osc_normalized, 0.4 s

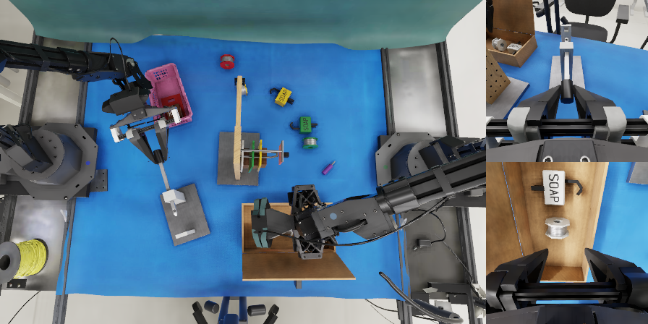R -139 -153 75, 0 2 -100, 100 8 0, 56. L 2 180 113, -88 -32 -34, -34 94 0, 18. Camera -132 -15 771, 19 0 -98, 2 -100 1

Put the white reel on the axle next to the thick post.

[-0.051, 0.039, -0.034, -0.006, 0.012, -0.086, -0.72, 0.000, 0.000, 0.000, 0.000, 0.000, 0.000, 0.56]
